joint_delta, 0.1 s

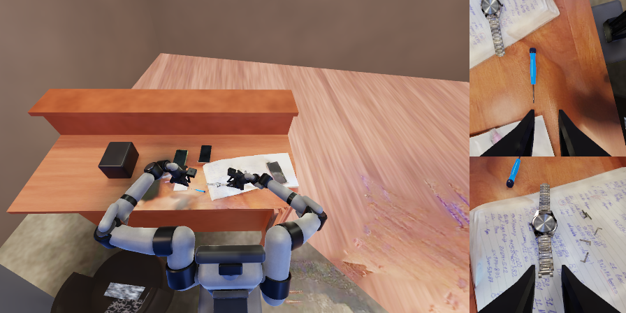R joints -45 44 -55 -100 31 16 -42, 476 8 28, 10 79 -61, 99 -11 2, 23. L joints -45 71 -38 -108 12 4 -83, 435 226 100, -11 -41 -91, -97 25 0, 21. Camera -121 0 1042, 62 -2 -79, -2 -100 2

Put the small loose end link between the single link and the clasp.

R502500499500500498501499 L500500500500500500500501
